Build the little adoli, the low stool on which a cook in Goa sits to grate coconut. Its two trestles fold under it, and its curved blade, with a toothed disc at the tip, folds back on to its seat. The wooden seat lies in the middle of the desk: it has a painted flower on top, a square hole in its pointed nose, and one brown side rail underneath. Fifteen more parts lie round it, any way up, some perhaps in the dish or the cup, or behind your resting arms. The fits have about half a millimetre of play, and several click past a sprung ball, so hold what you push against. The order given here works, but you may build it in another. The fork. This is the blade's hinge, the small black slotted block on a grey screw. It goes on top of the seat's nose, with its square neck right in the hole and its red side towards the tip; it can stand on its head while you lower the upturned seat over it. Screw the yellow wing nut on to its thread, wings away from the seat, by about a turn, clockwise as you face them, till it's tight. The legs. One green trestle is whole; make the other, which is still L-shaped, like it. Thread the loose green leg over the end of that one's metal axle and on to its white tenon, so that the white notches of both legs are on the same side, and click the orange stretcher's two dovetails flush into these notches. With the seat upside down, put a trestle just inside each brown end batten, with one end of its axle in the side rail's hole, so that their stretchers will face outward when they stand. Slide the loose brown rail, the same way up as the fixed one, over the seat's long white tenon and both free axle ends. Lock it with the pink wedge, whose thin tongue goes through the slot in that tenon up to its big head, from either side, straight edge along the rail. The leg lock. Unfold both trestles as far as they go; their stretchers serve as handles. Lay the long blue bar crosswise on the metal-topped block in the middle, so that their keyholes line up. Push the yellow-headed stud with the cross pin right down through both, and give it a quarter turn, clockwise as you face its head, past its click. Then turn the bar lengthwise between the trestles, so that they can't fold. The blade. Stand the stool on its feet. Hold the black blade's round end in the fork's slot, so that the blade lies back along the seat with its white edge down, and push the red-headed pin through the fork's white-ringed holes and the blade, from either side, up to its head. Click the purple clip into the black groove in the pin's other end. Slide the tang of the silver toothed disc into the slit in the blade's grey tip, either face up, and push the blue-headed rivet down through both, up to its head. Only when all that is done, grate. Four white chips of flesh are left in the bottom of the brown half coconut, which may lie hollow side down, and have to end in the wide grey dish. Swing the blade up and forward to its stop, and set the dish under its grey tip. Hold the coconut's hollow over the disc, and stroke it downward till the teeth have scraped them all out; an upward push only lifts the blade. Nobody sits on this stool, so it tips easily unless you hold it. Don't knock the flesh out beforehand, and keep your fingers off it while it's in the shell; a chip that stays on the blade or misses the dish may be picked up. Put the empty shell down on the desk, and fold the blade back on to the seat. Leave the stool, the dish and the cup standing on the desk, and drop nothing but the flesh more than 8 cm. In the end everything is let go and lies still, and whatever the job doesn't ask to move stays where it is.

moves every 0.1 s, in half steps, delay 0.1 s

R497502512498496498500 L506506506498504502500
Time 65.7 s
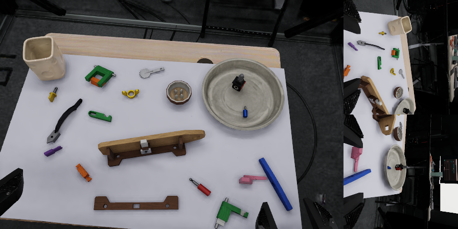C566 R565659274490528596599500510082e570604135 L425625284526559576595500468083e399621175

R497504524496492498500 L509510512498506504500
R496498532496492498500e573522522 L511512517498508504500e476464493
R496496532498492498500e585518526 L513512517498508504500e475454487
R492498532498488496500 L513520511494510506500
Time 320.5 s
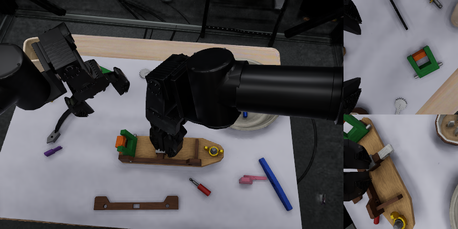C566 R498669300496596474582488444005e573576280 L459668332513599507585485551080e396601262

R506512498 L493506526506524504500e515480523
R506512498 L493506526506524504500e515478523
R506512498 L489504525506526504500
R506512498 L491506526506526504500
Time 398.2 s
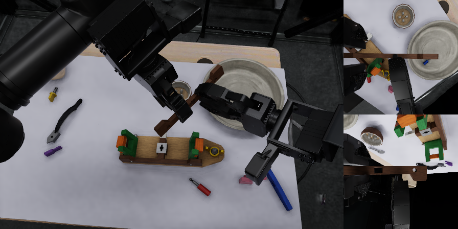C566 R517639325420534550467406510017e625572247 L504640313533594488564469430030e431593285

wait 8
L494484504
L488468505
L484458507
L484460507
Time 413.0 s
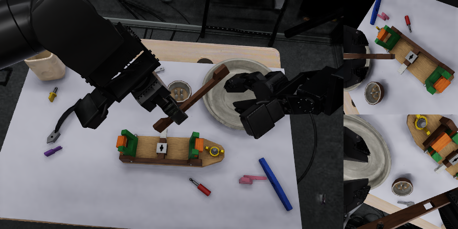C566 R540657333458583537452445568032e620566252 L506644315543590504448521583010e414572280

R490512509490506498500
R488510509490504498500
R492510510490504498500
R491508512492504498500
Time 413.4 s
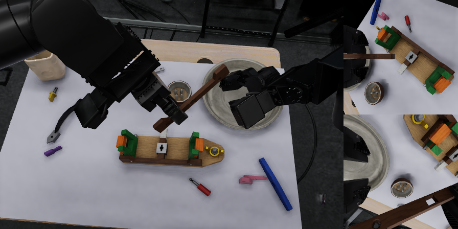C566 R538659335460586532453451573032e616566257 L506644315543590504448521583010e414572280

R490510509492504498500
R490510509492504500500
R494506506494502500500
R500502504
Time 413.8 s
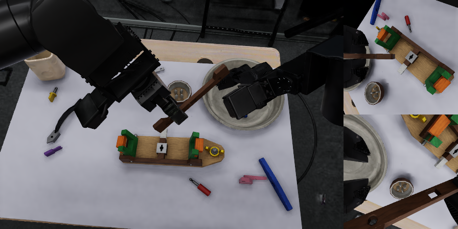C566 R536661336462588528454455577032e612566260 L506644315543590504448521583010e414572280

hold
hold
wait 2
L494454502502506502491
L486408503504514506491
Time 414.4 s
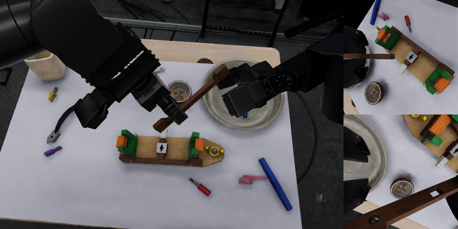C566 R536661337462588528454456577032e612566261 L505643314542590503449521583010e414571280

L489378511506516506491
L487380513506516506491
L485388513508518508491
L483394513508518508491e529428487
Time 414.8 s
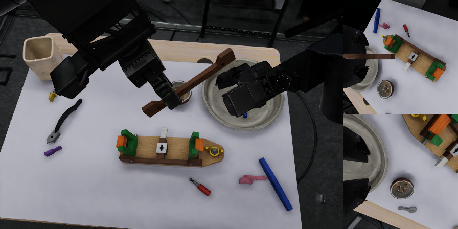C566 R536661337462588528454456577032e612566261 L501622315538593500459517589010e419559280

L479424513509524510491e517434483
L467456518513528515491
L467494512509528516491
L473510511509526514491
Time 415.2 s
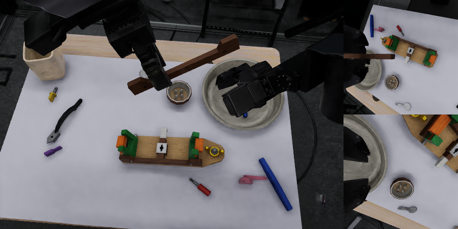C566 R536661337462588528454456577032e612566261 L497609317531595498475510596010e422548277

L473516511507522512491e493460476
L478520509504514508491e493466480
L480524507504508506491
L486530503502508504491
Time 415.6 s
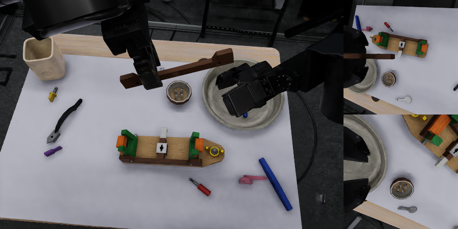C566 R536661337462588528454456577032e612566261 L493613319523597498488505599010e421543274

L488530503502508504491
L488532503502508504491
L492522502500506504491e500492496
L494522500e502494496
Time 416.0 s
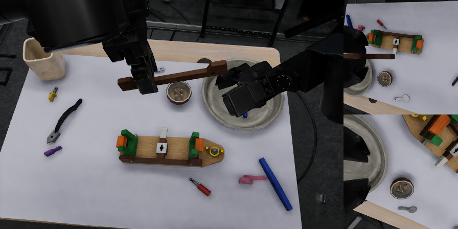C566 R536661337462588528454456577032e612566261 L492618319521598498493504600010e420544274

L494526502
L496532502502502502491
L496532500
L496530500500504502491
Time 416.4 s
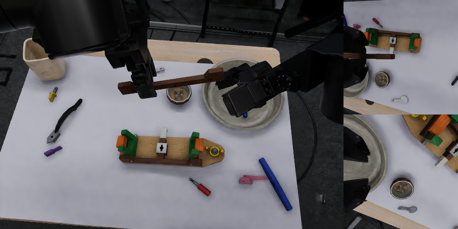C566 R536661337462588528454456577032e612566261 L491623319520598498495503600010e420545274

L494532500
L494532500
L496528500500502500491
L496528500
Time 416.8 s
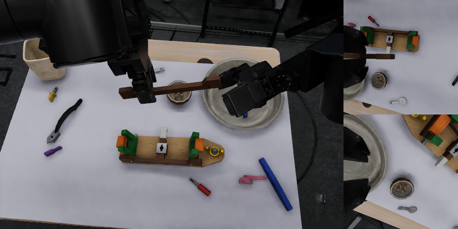C566 R536661337462588528454456577032e612566261 L490629319519598498496503600010e419547276

L494530502500504502491
L494532502
L496532500
L498532500500504502491
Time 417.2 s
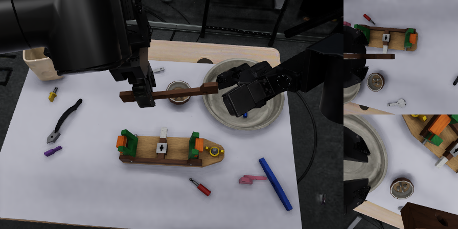C566 R536661337462588528454456577032e612566261 L490634320518598498498502600010e419550277

L496532500
L496532500
L496530498500502500491
L496528500502504502491
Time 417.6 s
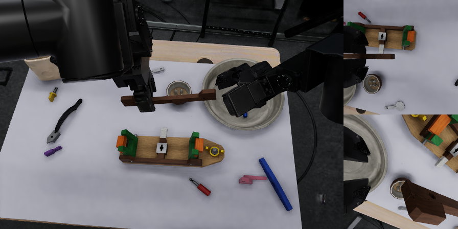C566 R536661337462588528454456577032e612566261 L489640320517598498500502600010e419553278

L494530500
L496532500
L496532498500502502491
L496532500
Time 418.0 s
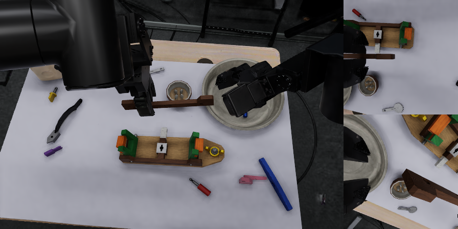C566 R536661337462588528454456577032e612566261 L489646320516599499501501600010e419555279

L496532500500504500491
L496532500
L496528500500502502491
L496528500
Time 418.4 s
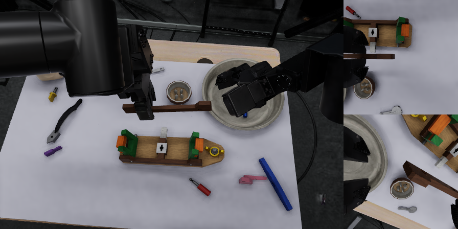C566 R536661337462588528454456577032e612566261 L488652320516599499503501600010e419558279

L496530500500504502491
L496532500
L496532500
L496532502500504502491
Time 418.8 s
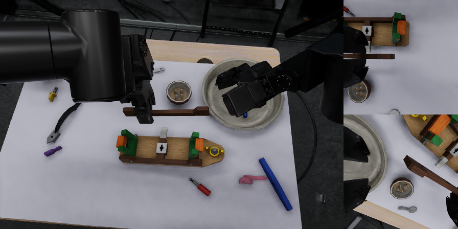C566 R536661337462588528454456577032e612566261 L488657320515599498505501600010e419561280

L496532502
L496530500
L496528500502502502491
L498518500
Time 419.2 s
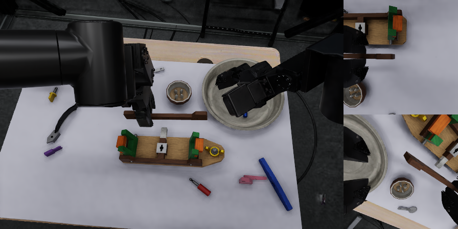C566 R536661337462588528454456577032e612566261 L487663320514599499507501600010e420563281

L500516498
L500518500
L498520500
L498518500
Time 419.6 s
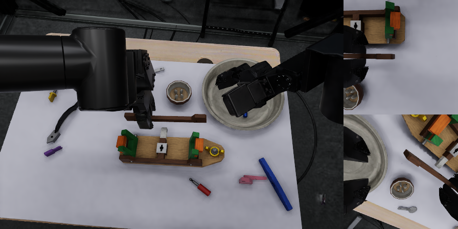C566 R536661337462588528454456577032e612566261 L487667320514599499507500600010e420565282

L498518500
L498516500
L498514500
L500512502500502500491
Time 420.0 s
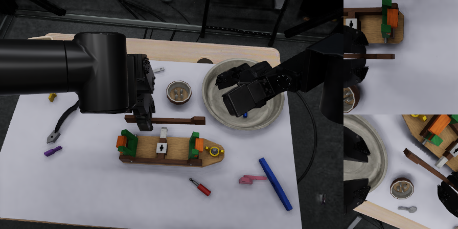C566 R536661337462588528454456577032e612566261 L487669320513599499507500600010e420567282

L500508502
L498508500
L500510500
L500510500
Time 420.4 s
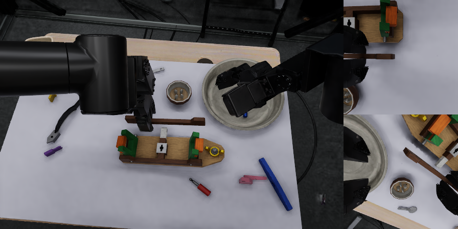C566 R536661337462588528454456577032e612566261 L487671320514599499508500600010e420568282

L500510500
L498510500
L498510500
L498510500
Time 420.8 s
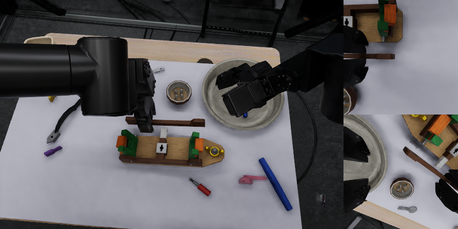C566 R536661337462588528454456577032e612566261 L487673320514599499508500600010e421569283

L500510502
L500510502
L500508500
L498508500
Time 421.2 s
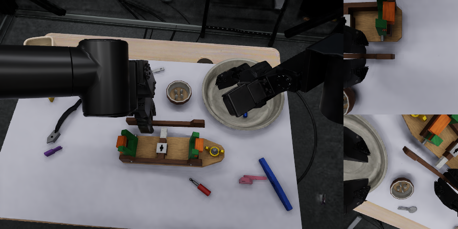C566 R536661337462588528454456577032e612566261 L487674320514599499508500600010e421569283

L498506500
hold
hold
hold
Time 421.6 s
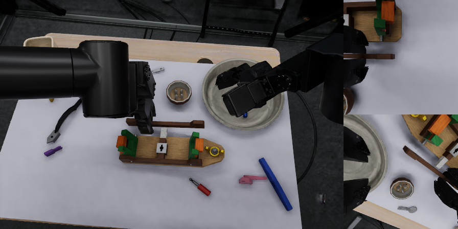C566 R536661337462588528454456577032e612566261 L487675320514599499508500600010e421570283

hold
hold
L500500498
L498500494
L498500494
L498500496
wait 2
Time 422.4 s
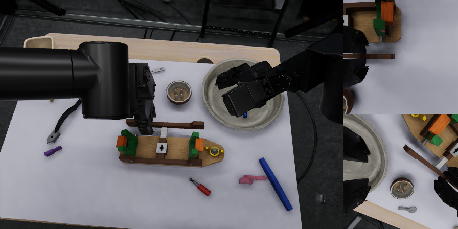C566 R536661337462588528454456577032e612566261 L487675320513599499509500600010e421570283

hold
L498498498
L498496498498498498491
hold
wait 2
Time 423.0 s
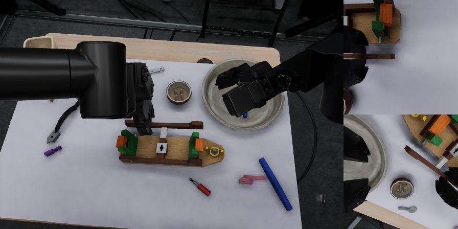C566 R536661337462588528454456577032e612566261 L486675319514599498508501600010e420570283

hold
hold
hold
L502500500
L502500498502502500491
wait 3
